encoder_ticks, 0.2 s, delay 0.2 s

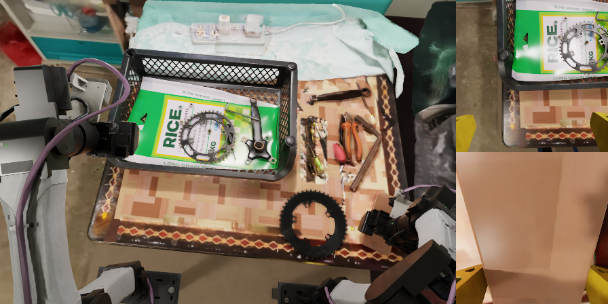R joints -43 90 46 -46 0 -21, 175 -389 12, 1 0 -100, -37 -93 0, 75. L joints 13 77 98 -82 6 12, 277 273 306, 49 0 -87, -2 -100 -1, 94. Camera 27 19 868, 38 1 -92, 8 -100 2
1564,3068,2572,1521,2044,1814,75,2191,2919,3161,1112,2120,2186,94

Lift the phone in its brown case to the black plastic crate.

1566,3026,2633,1396,2049,1819,60,2191,2919,3161,1112,2120,2186,94
